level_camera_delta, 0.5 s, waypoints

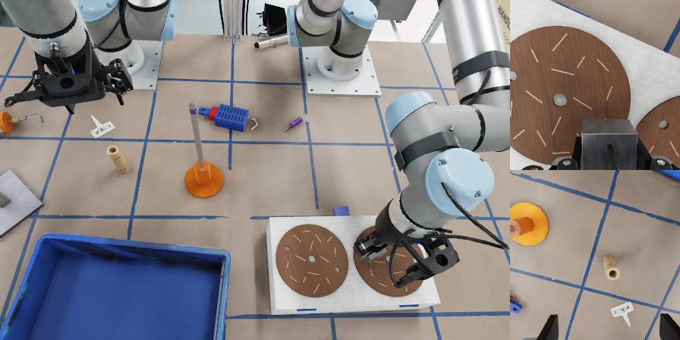R -277 514 430, -6 99 12, -95 -3 -31, 88. L 283 663 204, 0 100 -1, -91 0 -43, 45. Camera 813, 5 86 50, 100 -6 0

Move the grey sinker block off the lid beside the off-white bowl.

L610513607499578499460
